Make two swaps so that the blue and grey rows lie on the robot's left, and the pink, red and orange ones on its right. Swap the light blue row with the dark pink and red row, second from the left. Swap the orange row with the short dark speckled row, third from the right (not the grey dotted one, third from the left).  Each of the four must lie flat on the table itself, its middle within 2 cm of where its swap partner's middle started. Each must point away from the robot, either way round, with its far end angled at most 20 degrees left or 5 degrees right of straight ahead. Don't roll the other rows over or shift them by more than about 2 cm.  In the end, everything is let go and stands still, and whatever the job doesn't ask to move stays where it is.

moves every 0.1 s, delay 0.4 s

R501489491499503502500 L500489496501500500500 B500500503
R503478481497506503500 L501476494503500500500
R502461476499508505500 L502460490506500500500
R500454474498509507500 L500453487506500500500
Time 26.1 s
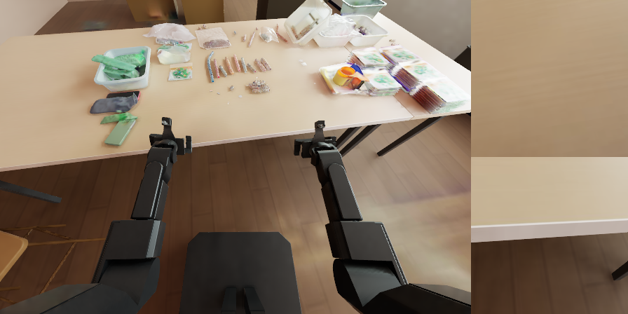C560 R581635352511555582599484498099e584609235 L442632354491553584599512502099e436609236

R501449474499509507500 L498449486507500500500
R503447475500510507500 L497447487508500500500
R504447475499510507500 L498448485508500500500
R503444478499510506500 L499449485508500500500
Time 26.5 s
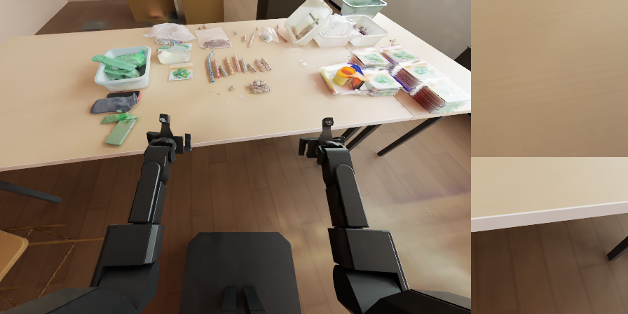C560 R583627345515562577599487491099e583609232 L443625351492552585599512502099e436609234

R504447481501509505500 L499453486507500500500
R503450484503508505500 L498457487506500500500
R502472489501505503500 L498473492504500500500
R500487498503502500500 L498487496503500501500
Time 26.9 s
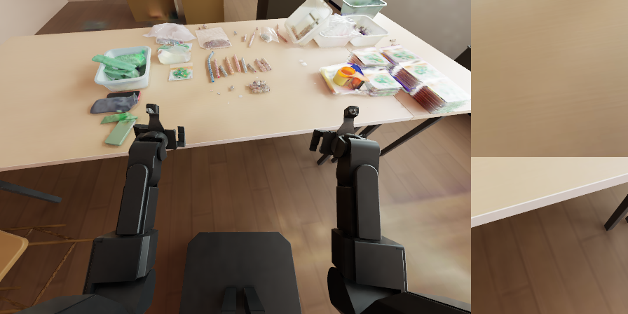C560 R584609334519570568597495478099e579610230 L443607346492546588599512503099e435609231

R500498500 L498497498
L498497498
R499502499 L498497498
L498497498
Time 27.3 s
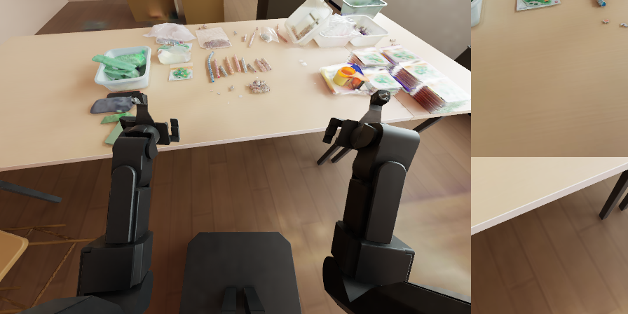C560 R585595328521571567595499470099e578610234 L443595343492542591599512504099e434609230

L499498498
L499498499
hold
hold
B505499503
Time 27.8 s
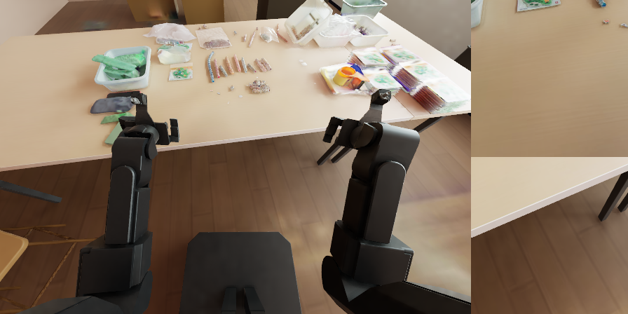C560 R585594328522571567595500470099e577610234 L443595343492541591599512504099e434609230

B509498506
B514497508
B518496510
B520495510
B520494510
B520494510
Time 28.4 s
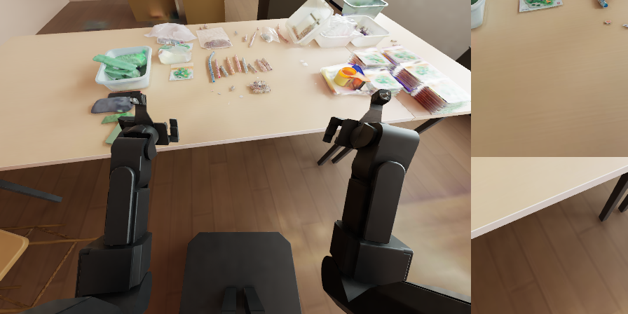C560 R585594329522571567595500470099e577610235 L443594343491541591599512504099e434608230

B520494510
B520494510
B520494510
B520494510
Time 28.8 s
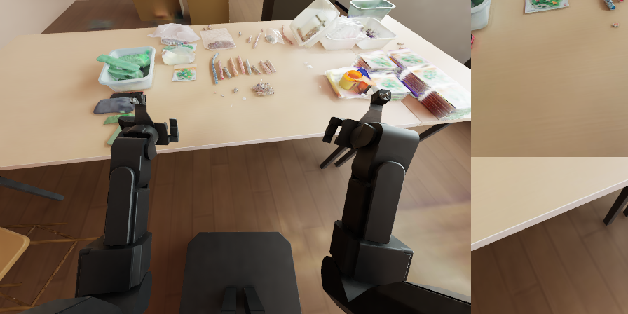C560 R582591326521571568596500470099e575606231 L439591338490541591599512505099e431605225

B520494510
B520494511
B520494511
B520494510
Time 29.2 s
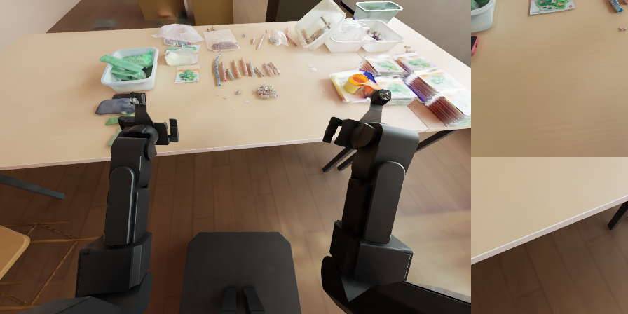C559 R583591327521571568596500471099e576607233 L440591339490541591599512505099e432605226

B520494510
B520494510
B520494510
B520494510
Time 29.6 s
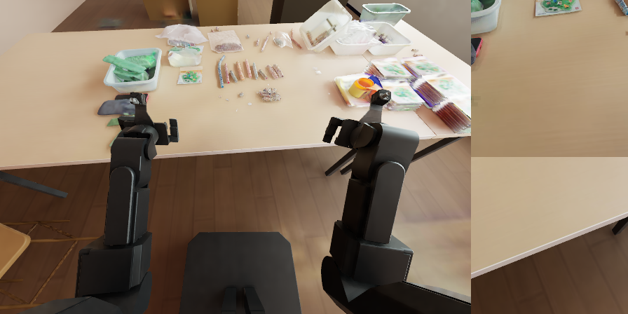C560 R581595327522571567595500470099e573611233 L438595340491541591599512504099e430609227

B520494510
B520494510
B520494510
B520494511
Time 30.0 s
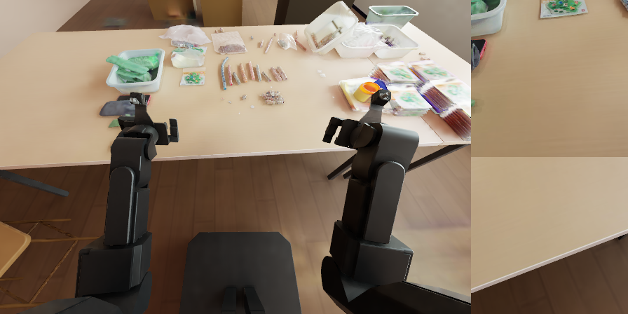C559 R582592328521571568596500471099e575608234 L439592340490541591599512505099e432606227

B520494510
B520494510
B520494510
B520494510
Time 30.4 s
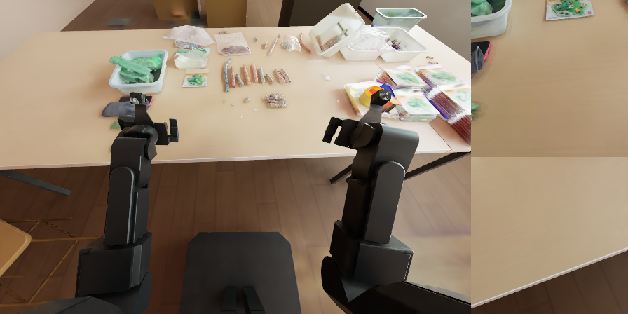C559 R582595323522571567595500469099e573611229 L439595338492541591599512503099e430609225

B520494511
B520494511
B520494510
B520494510
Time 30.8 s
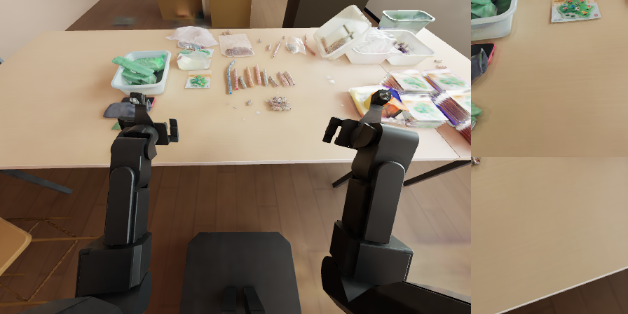C561 R584597322522571567595500470099e576613228 L442597336491541591599512504099e433611223

B520494510
B520494511
B519494510
B519494510
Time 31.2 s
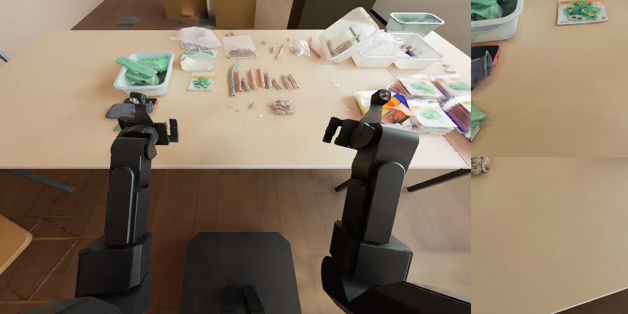C559 R578596325522571567595500469099e570612231 L435596339491541591599512504099e426610226

B519494510
B520494510
B520493511
B520493510
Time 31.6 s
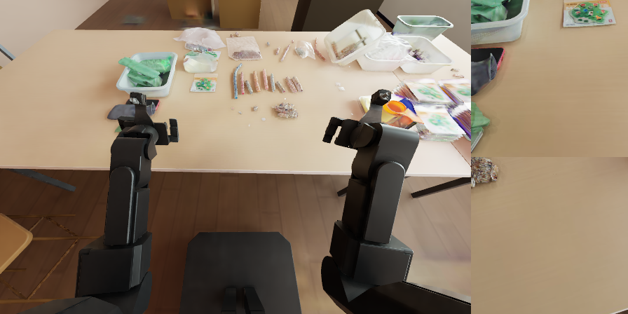C560 R581592323522571567595500470099e573608229 L438592336491541591599512504099e429606223

B520493511
B520494510
B520494510
B520494510
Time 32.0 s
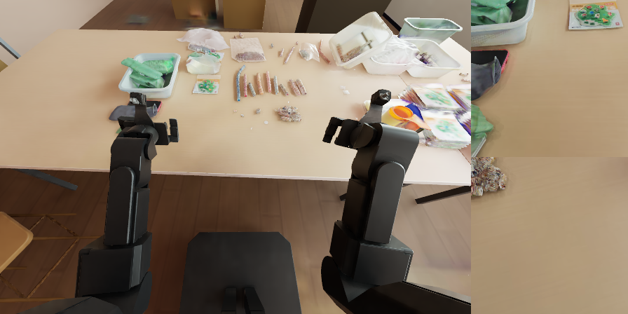C560 R578595330522571567595500469099e570610236 L436595344491541591599512504099e427609231

B520494511
B520494511
B520494510
B520494510
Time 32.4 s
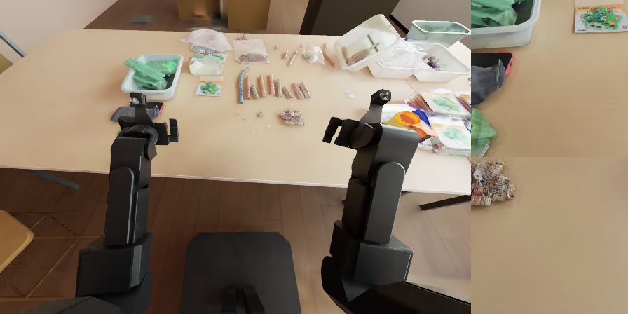C561 R583594327521571568595500470099e576610233 L441594340490541591599512505099e433608227

B519494510
B519494510
B519494511
B520494510
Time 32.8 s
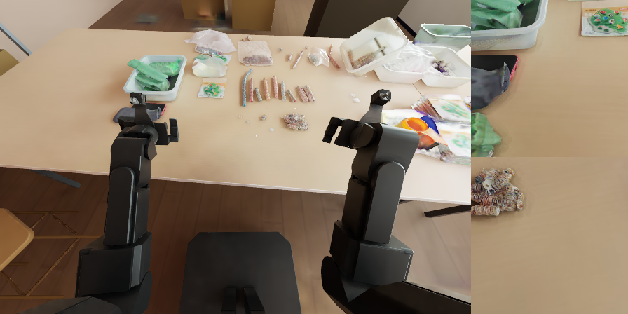C559 R582591326521571568595500470099e574607232 L439591339491541591599512505099e431605226

B520494510
B520494510
B520494510
B520494511
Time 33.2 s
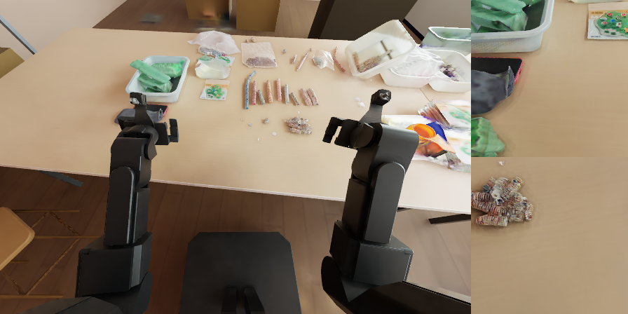C560 R585597324523571567595500469099e576613230 L442597340492541591599512503099e432611227

B520494510
B520494510
B520494510
B520495510
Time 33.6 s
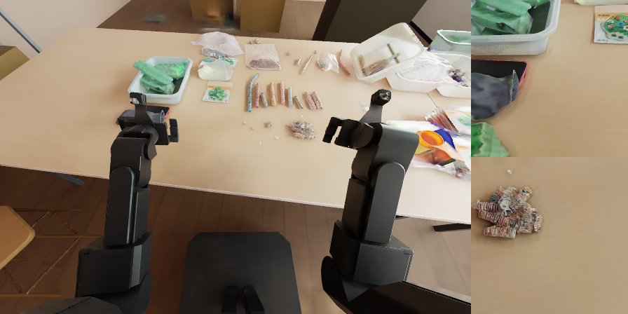C560 R582592325522571567595500470099e574608231 L439592339491541591599512504099e431606226

B520495511
B520495510
B520495510
B520496510
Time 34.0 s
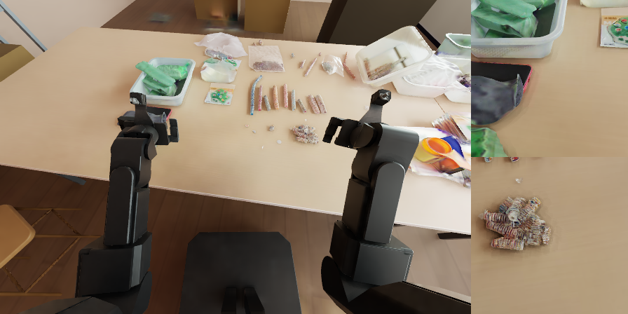C560 R583592324521571568595500470099e576608230 L441592337491541591599512505099e433606224

B520496510
B520496511
B520496511
B520496510
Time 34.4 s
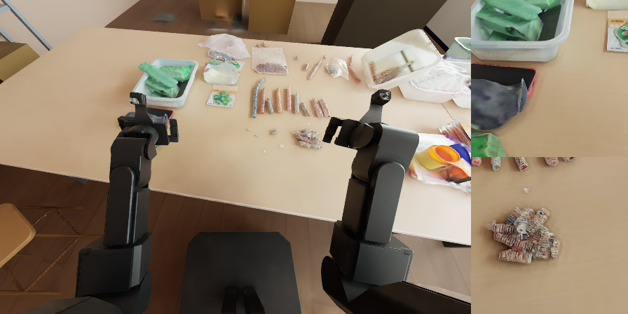C560 R582592330522571567595500470099e574608236 L439592344491541591599512504099e430606231

B520496510
B520496510
B521496510
B521496510
